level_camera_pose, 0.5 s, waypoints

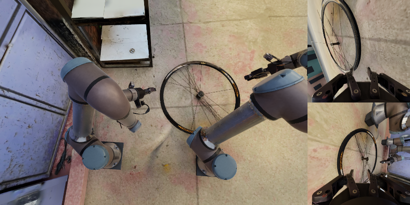R 551 865 408, -71 70 -8, -69 -71 -15, 51. L -50 975 373, 61 69 39, -74 67 -4, 52. Camera 1083, -4 96 28, 100 4 0
R638716352429570492431429485051 L487744343561569539426567496052

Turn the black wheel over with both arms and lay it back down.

R648748360417550475452414485051 L498749316579557524445582484051
